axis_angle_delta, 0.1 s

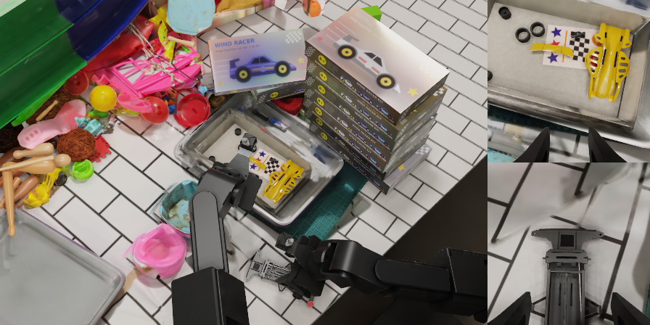R 362 126 46, 57 31 -76, 46 -89 -1, 59. L 541 78 108, 21 -53 -82, -93 -37 0, 28. Camera 122 459 1151, 38 -34 -86, -67 -74 0

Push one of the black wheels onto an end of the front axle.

right position: 0.6 1.2 -0.8; rotation: -0.53 0.12 -0.84 0.8; gripper: 6.0
left position: 2.0 -0.1 0.5; rotation: -0.48 -0.56 0.67 1.4; gripper: 3.0
